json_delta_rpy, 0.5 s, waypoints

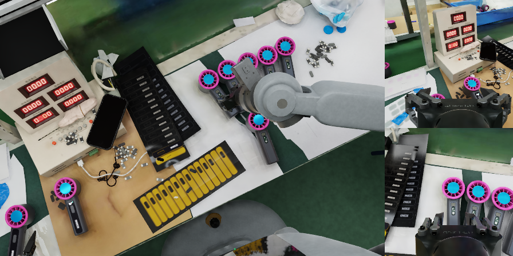R 442 -129 78, 41 11 -91, 27 -96 0, 45. L 292 461 171, 74 -31 -60, -38 -92 2, 102. Camera 173 73 1010, 22 -9 -97, -37 -93 0

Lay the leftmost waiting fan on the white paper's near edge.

{"right": {"position": {"x": 10.0, "y": 3.8, "z": -39.8}, "rotation": {"roll": 0.0, "pitch": -0.1, "yaw": -0.1}}}
